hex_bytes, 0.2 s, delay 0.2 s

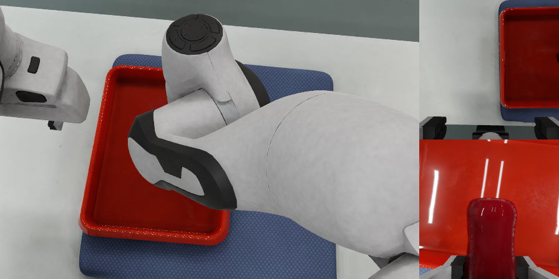R -18 794 367, 0 100 0, -4 0 100, 38. L -256 629 310, -2 100 -2, 99 1 -10, 78. Camera 928, 0 91 41, 100 0 0

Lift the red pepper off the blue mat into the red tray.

8A882291980080080090A800800800800800800000
